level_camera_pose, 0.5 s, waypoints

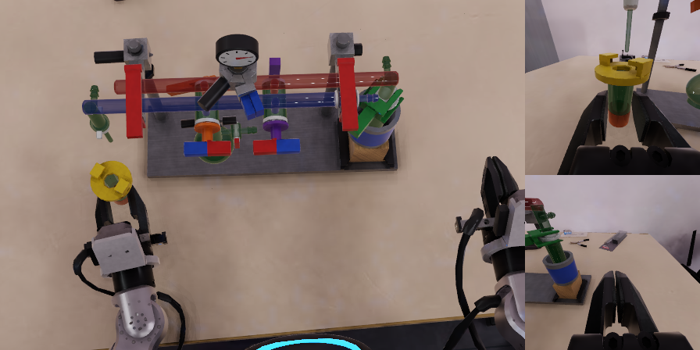R 261 765 235, -8 15 99, 100 0 8, 3. L -182 855 233, -23 0 97, 97 0 23, 27. Camera 927, 0 96 28, 100 0 0
R565691309492515599600500508003 L454714308477500597597500523027

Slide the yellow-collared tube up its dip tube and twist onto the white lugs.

R565691309492515599600500508002 L454713319476500597597499524000
